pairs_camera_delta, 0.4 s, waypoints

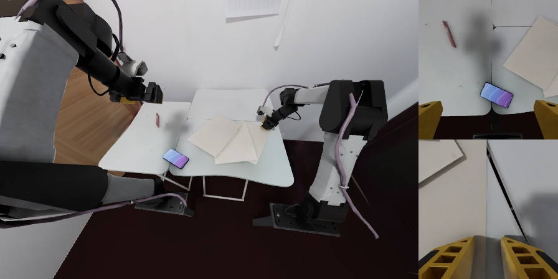R 329 -90 713, -35 36 86, 49 -72 50, 27. L -229 -138 415, 11 15 98, 99 5 -12, 94. Camera 554, -6 -59 -80

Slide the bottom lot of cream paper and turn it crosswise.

R: position x=+1 y=+6 z=+0 rotation rx=-1.3 ry=+0.3 rz=+0.3 grip=-1 | L: position x=+0 y=+0 z=+0
